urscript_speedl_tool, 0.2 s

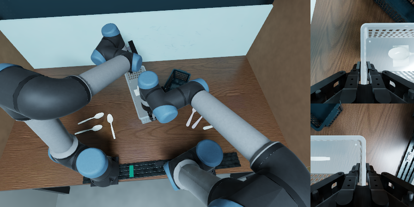R -36 793 406, 0 100 0, 32 0 -95, 11. L -161 794 711, 18 98 5, 32 -1 -95, 11. Camera 992, -2 86 52, 100 2 0

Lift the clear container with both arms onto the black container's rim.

speedl(in_tool([0.000, 0.000, 0.000, 0.00, 0.00, 0.00]), a=5) # right
rq_move(255) # right
speedl(in_tool([-0.001, -0.001, 0.002, 0.00, 0.00, 0.00]), a=5) # left
rq_move(254) # left
